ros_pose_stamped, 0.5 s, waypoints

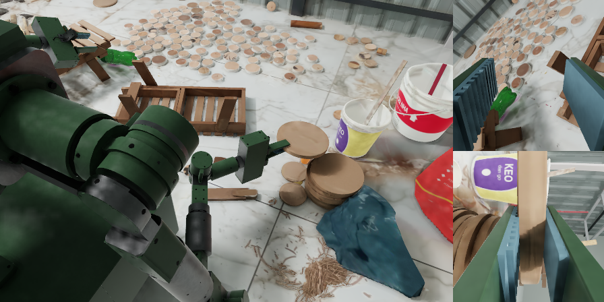R 493 -434 174, 82 -56 -10, 9 -4 100, 13. L 516 280 320, 89 -20 -41, -41 -74 -53, 45. Camera -185 -581 910, 59 30 -75, 44 -90 0
right_pose: {position: {x: 0.4929, y: -0.4343, z: 0.1742}, orientation: {x: 0.652, y: 0.351, z: 0.307, w: 0.598}}
right_gripper: {position: 0.0131}
left_pose: {position: {x: 0.5160, y: 0.2797, z: 0.3198}, orientation: {x: -0.767, y: 0.345, z: -0.530, w: 0.110}}
left_gripper: {position: 0.0452}

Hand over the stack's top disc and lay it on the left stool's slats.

right_pose: {position: {x: 0.5606, y: -0.3097, z: 0.2265}, orientation: {x: 0.616, y: 0.475, z: 0.387, w: 0.496}}
right_gripper: {position: 0.0000}
left_pose: {position: {x: 0.5497, y: 0.1682, z: 0.3834}, orientation: {x: -0.587, y: 0.629, z: -0.469, w: 0.200}}
left_gripper: {position: 0.0437}
